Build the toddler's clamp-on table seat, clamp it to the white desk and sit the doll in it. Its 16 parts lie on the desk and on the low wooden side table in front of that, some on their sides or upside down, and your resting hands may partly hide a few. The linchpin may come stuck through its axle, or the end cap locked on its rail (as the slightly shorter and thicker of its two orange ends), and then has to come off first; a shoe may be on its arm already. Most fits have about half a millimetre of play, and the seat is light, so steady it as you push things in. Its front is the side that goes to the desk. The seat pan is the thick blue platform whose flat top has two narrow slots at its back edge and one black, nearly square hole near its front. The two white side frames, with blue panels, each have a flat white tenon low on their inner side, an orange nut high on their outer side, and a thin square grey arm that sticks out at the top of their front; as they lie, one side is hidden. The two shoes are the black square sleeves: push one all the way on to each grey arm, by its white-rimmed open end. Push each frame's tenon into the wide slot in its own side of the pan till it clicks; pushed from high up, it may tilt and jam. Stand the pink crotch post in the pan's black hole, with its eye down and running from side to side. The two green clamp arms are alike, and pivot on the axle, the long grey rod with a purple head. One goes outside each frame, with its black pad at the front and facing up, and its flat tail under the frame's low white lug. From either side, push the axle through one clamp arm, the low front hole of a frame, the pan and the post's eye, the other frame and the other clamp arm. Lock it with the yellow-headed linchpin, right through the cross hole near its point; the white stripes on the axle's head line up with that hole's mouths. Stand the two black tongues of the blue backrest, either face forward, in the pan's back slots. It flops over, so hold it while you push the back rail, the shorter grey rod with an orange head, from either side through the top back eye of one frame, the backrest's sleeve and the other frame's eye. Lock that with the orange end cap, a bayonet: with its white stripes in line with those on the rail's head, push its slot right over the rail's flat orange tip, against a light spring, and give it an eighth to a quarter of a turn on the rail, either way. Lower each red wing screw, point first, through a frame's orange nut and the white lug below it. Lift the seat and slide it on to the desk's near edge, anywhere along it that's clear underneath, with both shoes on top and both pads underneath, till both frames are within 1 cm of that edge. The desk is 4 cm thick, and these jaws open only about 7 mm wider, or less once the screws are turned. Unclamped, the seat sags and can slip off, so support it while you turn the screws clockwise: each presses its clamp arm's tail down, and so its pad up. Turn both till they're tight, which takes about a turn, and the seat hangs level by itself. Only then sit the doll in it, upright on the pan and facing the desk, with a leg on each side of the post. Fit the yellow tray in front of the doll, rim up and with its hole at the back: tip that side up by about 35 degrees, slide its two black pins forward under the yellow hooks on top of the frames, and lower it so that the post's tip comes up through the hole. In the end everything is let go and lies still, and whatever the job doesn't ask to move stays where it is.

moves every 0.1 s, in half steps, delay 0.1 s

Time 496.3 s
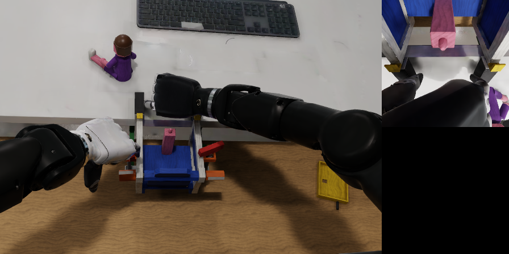C554 R507679392496585552400499494072e566611327 L484671346501600503568497574087e423615285

L464512495495494510500
L464512495495494510500
L466512496495494510500
L466512496495494510500
L464512495495494510500
L464512495495494510500
L466512496495494510500
L466512496495494510500
L464512495495494510500
L466512496495494510500
L466512496495494510500
L466512496495494510500
L466512496495494510500
L466512496495494510500
L466512496495494510500
R498500498498500500490 L480506499485492511500
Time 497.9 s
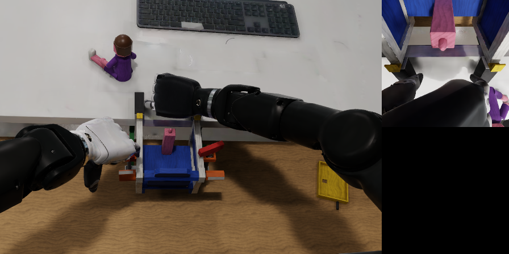C554 R507679392496585552400499494073e566611327 L484671346501600504568497574088e423615286

R498500498498500500490 L494500502473492512500
L505492508471492512500
R496500498 L513486511475494510500
R498500498 L505472512492498501500
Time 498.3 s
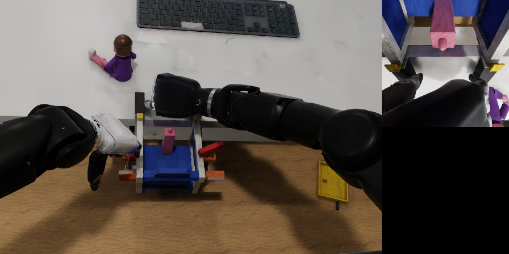C554 R507678392496585552400499494070e566611327 L484670346495599487564513576088e425614291

L495458516504502494500
L477476516511502489500
L470496520513500485500
L465512511509498487500
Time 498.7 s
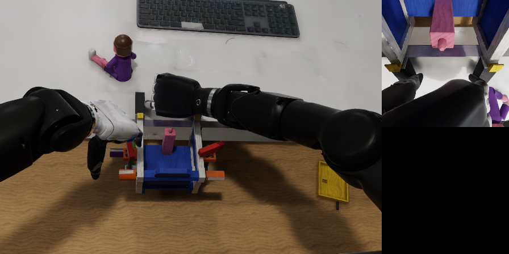C554 R507678392496586552400499494070e566611327 L484664349501600490565507575088e425611292

L474514502503498492500
L480510505503498492500
L485506507507500490500
L481506507507500492500
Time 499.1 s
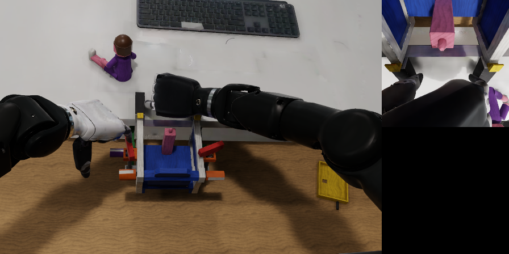C554 R507678392496586552400500494070e566611327 L480666351509599494565499576088e423612288

L482508505505500492500
L481508507505500492500
L481508507504500494500
L486506503
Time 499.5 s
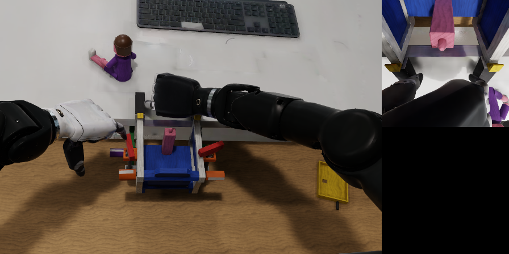C554 R507678392496586552400500494070e566611327 L477667352515599498565492576088e422613285

L492502501
hold
hold
hold
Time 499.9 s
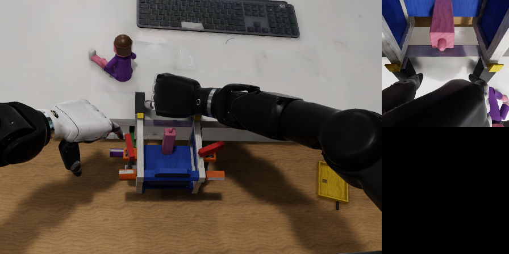C554 R507678392496586552400500494070e566611327 L476668353516599498565491576088e422613285

hold
R500500500500500500509 L502512502500502498500
R500502500500500500509 L506526504
L506534502
L508534499
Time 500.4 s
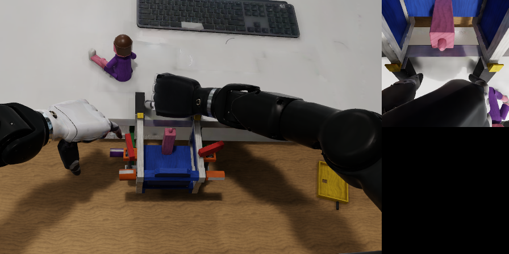C554 R507678392496586551400500494070e566611327 L476670354516599500565490575088e422614285

L506522496e503498510
L508510501492500497500e505488518
L507500509490500497500
L509492515492500497500
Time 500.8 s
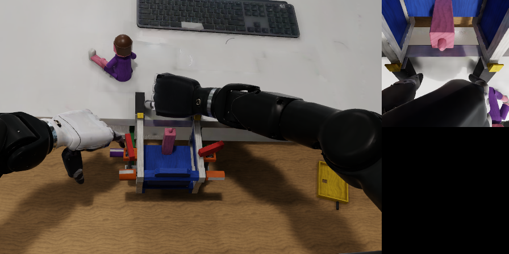C554 R507678392496586551400500494070e566611327 L477675353517598496565492576088e424615287

L516496507490500497500
L516500505488500499500
L518498505490502501500e512486529
L522496504490502501500e510482531
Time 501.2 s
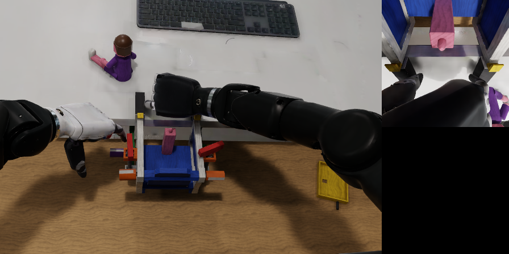C554 R507678392496586551400500494070e566611327 L478674355518598490564496577088e425614290

L522494504490502501500
L520494503494502500500
L518496501
L516498499
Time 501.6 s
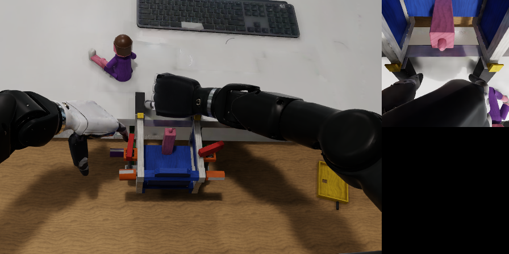C554 R507678392496586551400500494070e566611327 L479674356516598485564501577088e426612294

L514498499
L514498499
L516498499
L514498499
L510498499
L508500499
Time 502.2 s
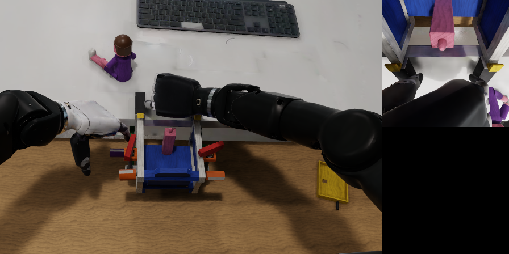C554 R507679392496586551400500494070e566611327 L479674356517597484564502577088e426612294

L506500498
L504498498
L504498498
L504500498
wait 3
L508498499498502502500
L512496497494502504500
L514494497494502504500
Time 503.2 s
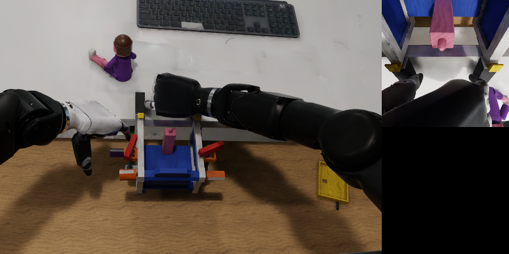C554 R507679392496586551400500494071e566611327 L480673356516597483564503577088e427612295

L518494495496502504500
L523494492494502506500
L521494493496504504500
L519496493
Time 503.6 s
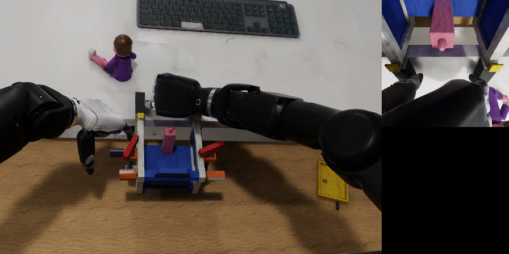C554 R507679392496586551400500494071e566611327 L481673356511597480562509578088e428611297

L517498493
L517498493
L517498493
L515498493
L517498493
L517498493
L515498493
L515498493
L515498493
L515498493
L517498493
L519500489
L523500488
L525500486
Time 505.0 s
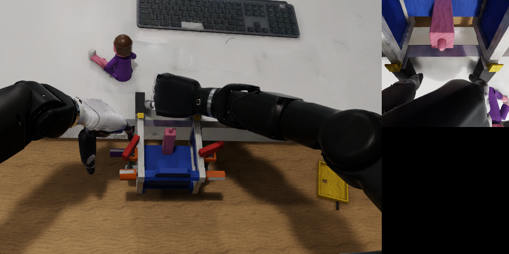C554 R507679392496586551400500494071e566611327 L481673356511597480562510578088e428610297

L527500484498506496500
L525500486498506496500
L525498486498506496500
L525498486498506496500
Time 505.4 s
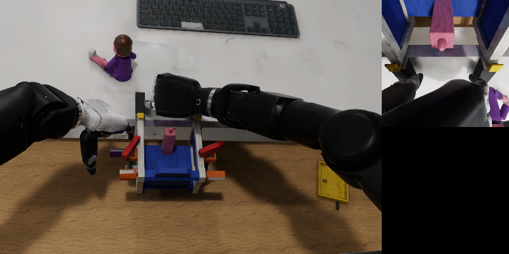C554 R507679392496586551400500494071e566611327 L482673356510597480561510578088e428610297

L523498486498508496500
L523500488498508494500
L523498488498508494500
L523498488498508494500
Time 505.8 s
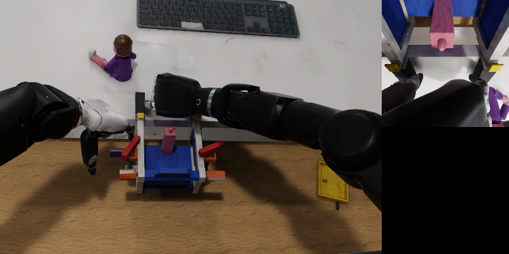C554 R507679392496586551400500494071e566611327 L482673356510597480561510579088e428610297

L523498486498508494500
L523498486498508494500
L523500486498508496500
L523500486498508496500
L523498488498508494500
L523498488498508494500
R500500500502500500486 L514496495498508494500
R500500500502500500486 L504496500498508494500
R502500500500500500494 L498484502498506496500
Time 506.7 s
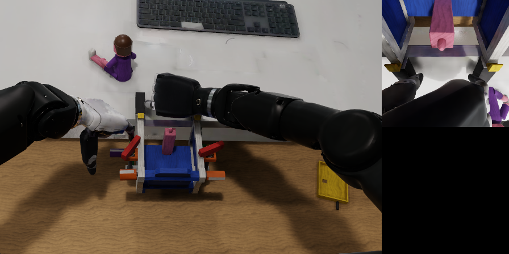C554 R507679392496586552400499494066e566611327 L482673356511597479562510578088e428610297

R500498500 L490474503
R501476492 L492454501
R501456482 L494440500
R503454484 L494456504
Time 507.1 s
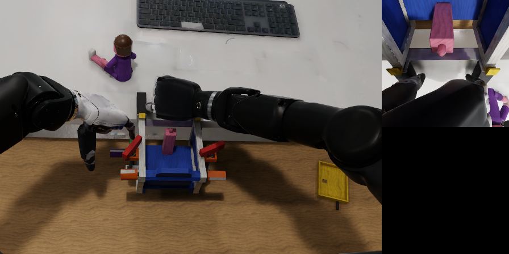C554 R507679390497586551400500494062e568609328 L483667355513596477565509575088e428608298

R502456498 L481484509504498504500
R500466502 L469504508501494508500
R496472498 L468508504499492508500
R496474498 L469508506499492508500
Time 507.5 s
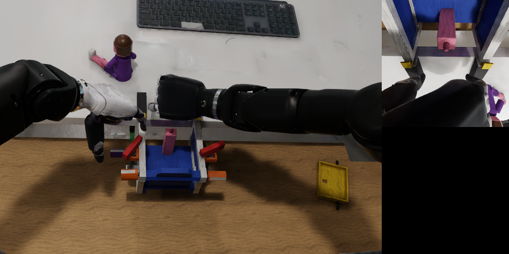C554 R508674387497586551400501493062e573602331 L486662356515597479568505573088e427606299

R494474498 L468510506499492508500
R496474498 L476508504500494506500e494486500
R496480502 L486504503e496486502
R496484506 L494498504
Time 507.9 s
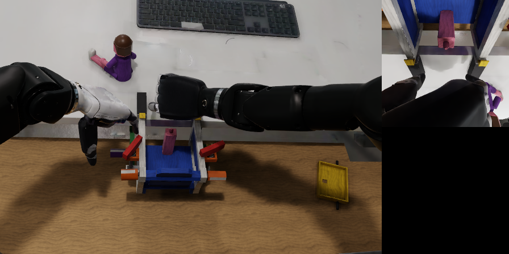C554 R508671386497586551400501493062e574599332 L482664355512597478566509575088e427605298

R496488506 L500494506
R496488504
R496488504
R496492504
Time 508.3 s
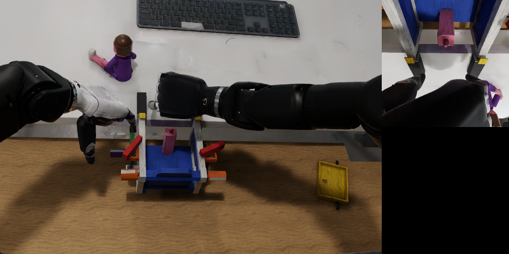C554 R508670386497586551400500493062e574598332 L482663356512597479565508575088e426604298

R498496502
hold
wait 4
R499514508
R497528514
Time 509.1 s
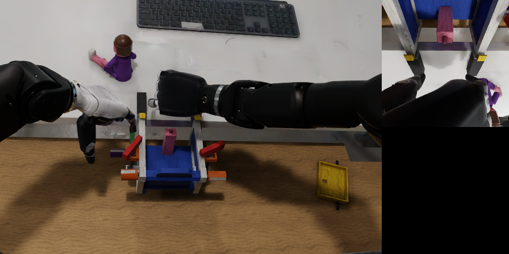C554 R508669387497585552400500494062e574598332 L482663356512597479565508575088e426604298

R497536512
R496540504
R496534502
R496526502
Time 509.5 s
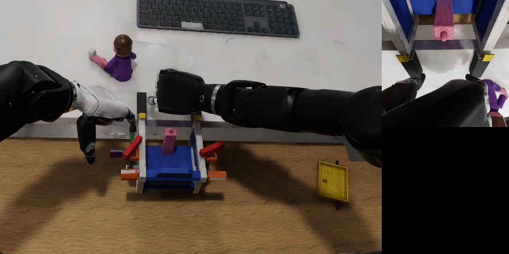C554 R508674391497585552400499495062e571604330 L482663356512597479565508575088e426604298

R496524500
R498522502
R498522502
R498520500
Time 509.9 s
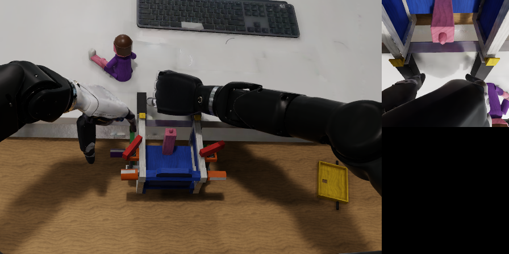C554 R508677392497585552400499495062e568609328 L482663356512597479565508575088e426604298

R498514496500498498532
R500510494500498498532
R500506496500498500517
R502504498500498498516
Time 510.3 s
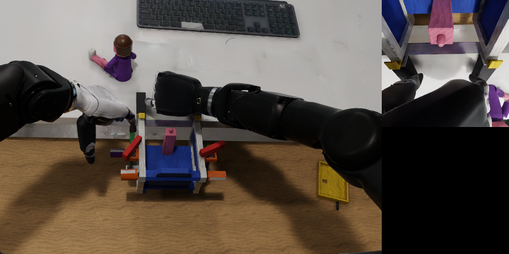C554 R507678393497585552400499495071e566611327 L482663356512597479565508575088e426604298

R502506496498498498516
R502506496500498500516
R502506496500498498516
R502506496498498498516
R502504498500498498516
R502506496500498498516
R502506498500500500516
R504504500500500500516
R502504498500500500515
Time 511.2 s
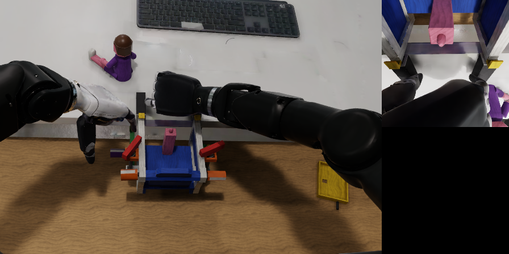C554 R507678393497585552400499495071e566611327 L482663356512597479565508575088e426604298

R502504498498500500515
R504504500500500500515
R502504498498500500515
R502504498498500500515
R502506496498500500515
R502506496498500500515
R502504498500500500515
R502504498500500500515
R504502500500500500515
R504504500500502500483
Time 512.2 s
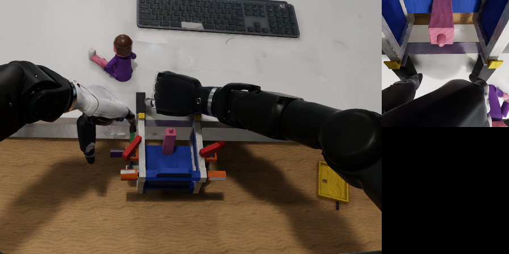C554 R507678393496585552400499494071e566611327 L482663356512597479565508575088e426604298

R502504500500502498483
R502504500498500500493
hold
R498500498
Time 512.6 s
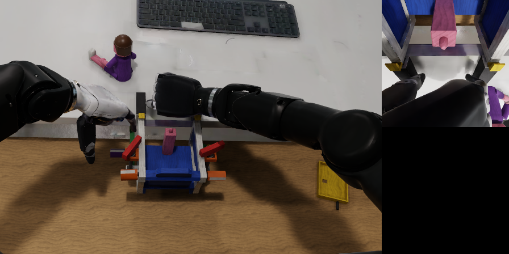C554 R507679393496585552400500494062e566611327 L482663356512597479565508575088e426604298

R496498498
R499478490
R499458480
R504440478
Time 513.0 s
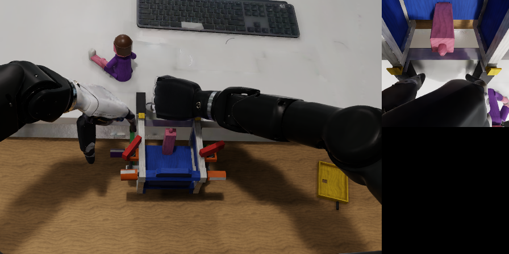C554 R507679389497586551400501494062e568609328 L482663356512597479565508575088e426604298

R503428486
R498446498
R495468508
R495482510
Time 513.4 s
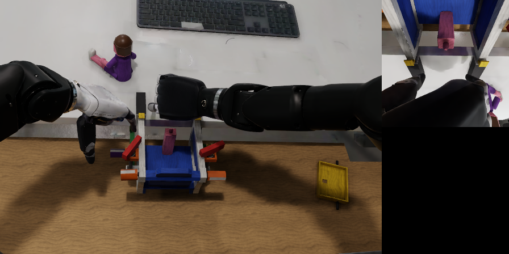C554 R508671385497586551400501493062e574599332 L482663356512597479565508575088e426604298

R496486506
R498488506
R497488508
R498490506
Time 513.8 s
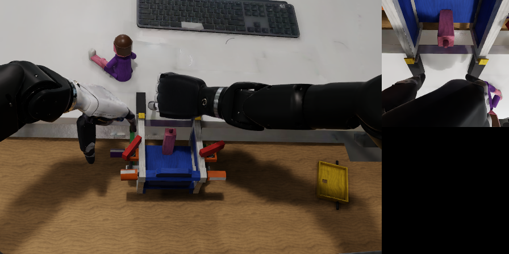C554 R508671386497586551400501493062e574598332 L482663356512597479565508575088e426604298

R496492504
R498494502
hold
hold
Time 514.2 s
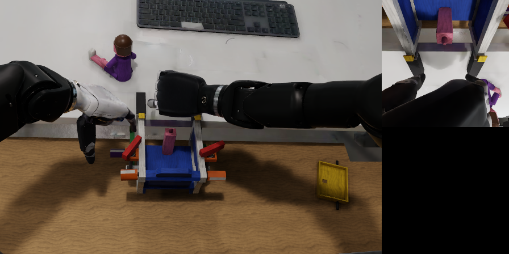C554 R508670386497586551400500494062e574598332 L482663356512597479565508575088e426604298

hold
hold
L500488526502492500469
L500476554502486498469
L501470566502484498489
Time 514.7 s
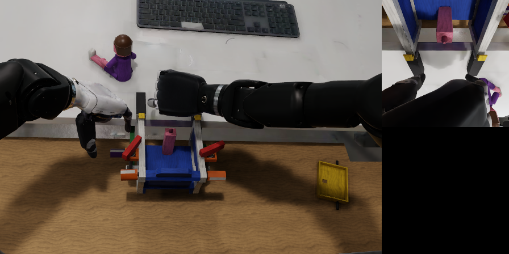C554 R508670386497586551400500494062e574598332 L481662359514597479562508578066e427603299

L502458576502480498500
L502446584504478498500
L503436592506478498500
L503436592504476498500
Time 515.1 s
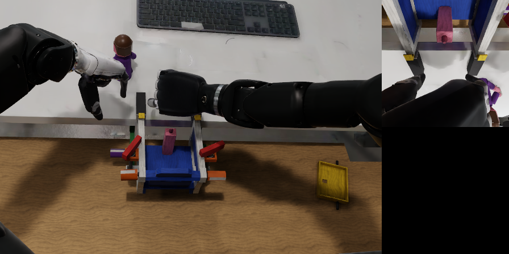C554 R508669386497586551400500494062e574598332 L480654374518597484549506587059e432601306

L506446583502478498500
L507456573502482498500
L507466565502484498500
L505478567502484498500
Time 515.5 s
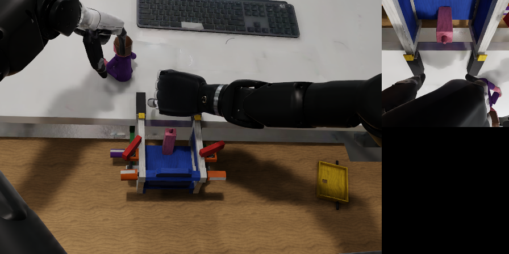C554 R508670386497586551400500494062e574598332 L479645390521597489535503594059e440597315

L507488569502482498500
L509494563502484498500
L513496539502494498500
L510504531502496498500
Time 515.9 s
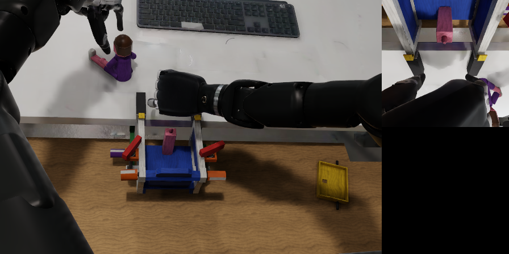C554 R508670386497586551400500494062e574598332 L479643402524597492523502597059e449596322

L506514531502494500500
L506516529502494500500
L510514523502496500500
L507510519
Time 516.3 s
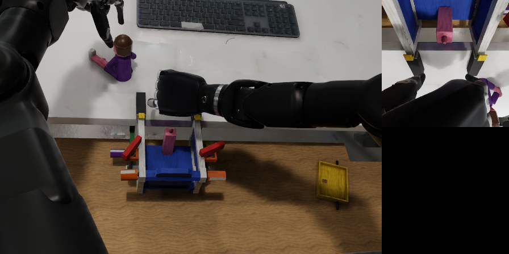C554 R508670386497586551400500494062e574598332 L479645408525597495518500598059e456597325

L507508515500498500500
L507508515
L507508513500498500500
L507508513
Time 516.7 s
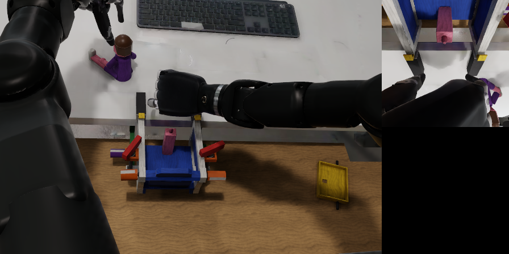C554 R508670386497586551400500494062e574598332 L479646411526596496515500599059e462597328

L507506511502500502500
L508504507
L506502502
hold
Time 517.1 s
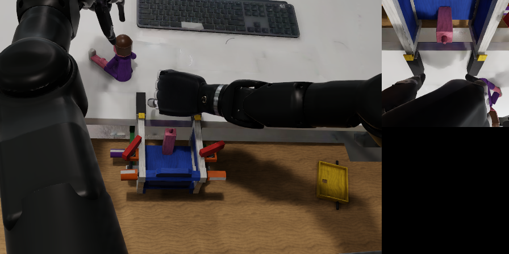C554 R508670386497586551400500494062e574598332 L479647412526597497514500599059e466598329

hold
L504500500
hold
hold
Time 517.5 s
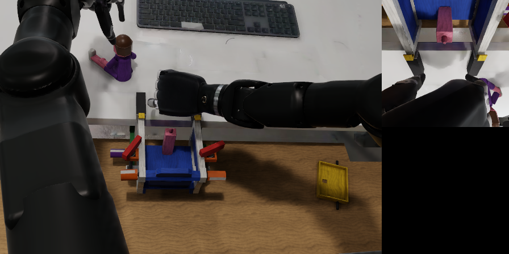C554 R508670386497586551400500494062e574598332 L479647412525597497514500599059e466598329

hold
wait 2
L504516498
L508530497
L510536497
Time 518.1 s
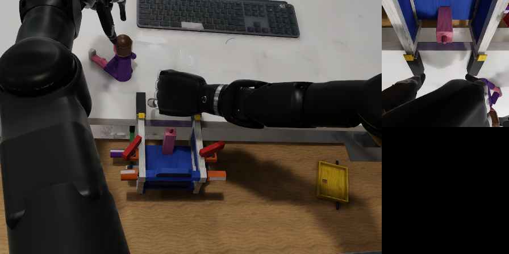C554 R508670386497586551400500494062e574598332 L480648413525597498515498599059e467598329

L506536494e522516504
L504522496
L502516496
L504516498
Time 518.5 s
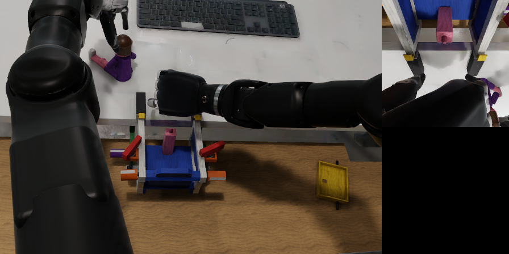C554 R508670386497586551400500494062e574598332 L481653413524597497515499599059e469600330

L506518496e522508504
L506520496
L504520496e530508506
L504514498e528504506
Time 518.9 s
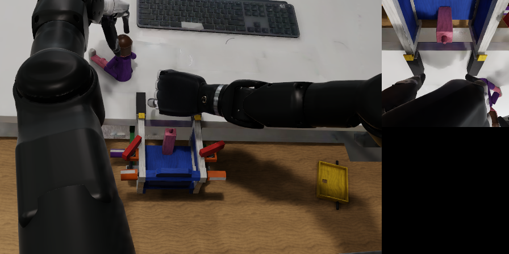C554 R508670386497586551400500494062e574598332 L482656412524597498515499599059e471602330

L504508498498500498480e528502506
L502504500498498500480e524500506
L504500502498498498460
L504498502500500498463
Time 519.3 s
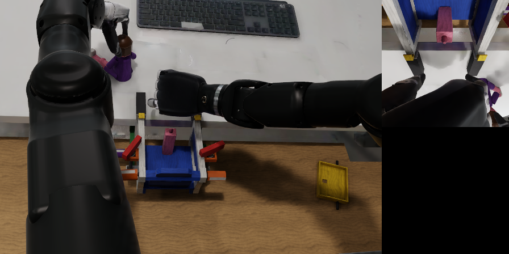C554 R508670386497586551400500494062e574598332 L482658412525597497514500599037e474602330

L504498500500500498470
L502498500500500500470
L502500500500500500470
hold
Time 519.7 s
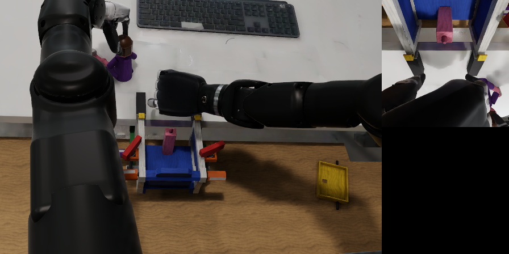C554 R508670386497586551400500494062e574598332 L482658412525597496514500599035e475602330

hold
hold
hold
L500482500
L498464500
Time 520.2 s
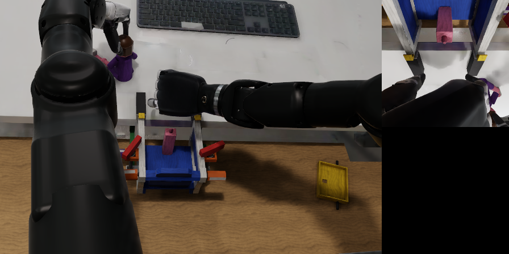C554 R508670386497586551400500494062e574598332 L483657412525597496514500599035e474602330

L494450502
L486450499
L486470501
L496486500
